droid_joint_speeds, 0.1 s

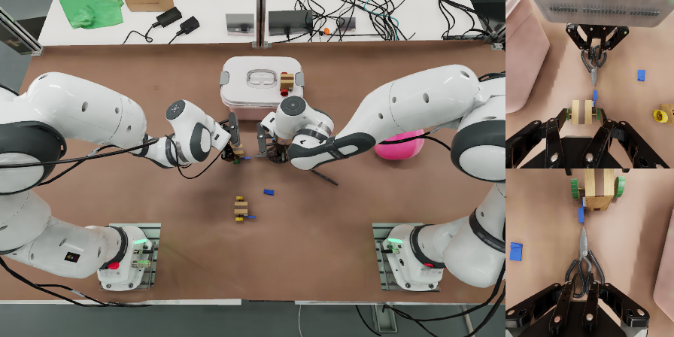R joints 32 30 18 -119 -18 149 -31, 367 -63 26, 0 2 -100, 100 8 0, 25. L joints -17 20 -31 -139 -46 174 84, 371 118 60, 5 -41 -91, -99 -11 0, 67. Camera -8 36 932, 32 1 -95, -1 -100 -1

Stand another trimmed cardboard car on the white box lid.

[0.00, 0.01, 0.00, 0.00, -0.01, 0.00, -0.01, 0.99, 0.05, 0.02, -0.04, 0.01, 0.00, 0.01, 0.03, 0.67]
